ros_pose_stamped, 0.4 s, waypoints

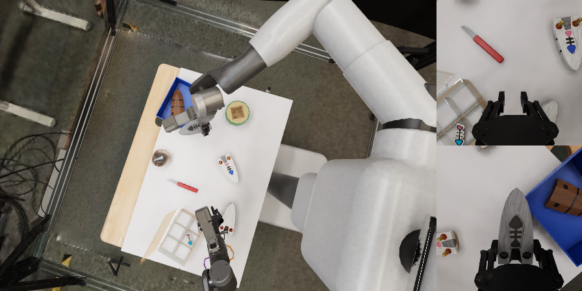R 428 -169 110, 14 12 -98, 60 -80 -1, 58. L 319 140 101, 32 -41 -85, -83 -56 -4, 28. Camera 325 -62 927, 2 -6 -100, -97 -25 -1
right_pose: {position: {x: 0.4284, y: -0.1694, z: 0.1099}, orientation: {x: -0.945, y: -0.315, z: -0.087, w: 0.035}}
right_gripper: {position: 0.0583}
left_pose: {position: {x: 0.3192, y: 0.1405, z: 0.1013}, orientation: {x: 0.847, y: -0.455, z: 0.250, w: 0.110}}
left_gripper: {position: 0.0280}

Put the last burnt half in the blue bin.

right_pose: {position: {x: 0.5157, y: -0.2381, z: 0.1203}, orientation: {x: -0.912, y: -0.406, z: -0.066, w: -0.009}}
right_gripper: {position: 0.0173}
left_pose: {position: {x: 0.3561, y: 0.2549, z: 0.0886}, orientation: {x: 0.860, y: -0.490, z: 0.127, w: 0.059}}
left_gripper: {position: 0.0266}
